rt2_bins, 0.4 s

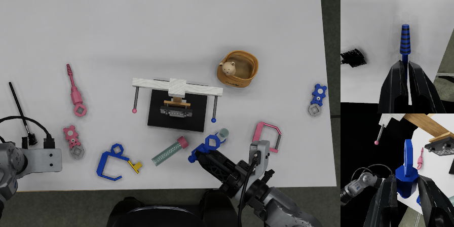R 188 -62 195, 63 77 -12, 32 -39 -86, 22. L 178 313 27, -1 1 -100, -100 -7 1, 5. Camera 109 0 1028, 18 0 -98, -1 -100 0

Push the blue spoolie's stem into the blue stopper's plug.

0 134 134 126 65 62 140 255 129 128 130 128 127 128 255
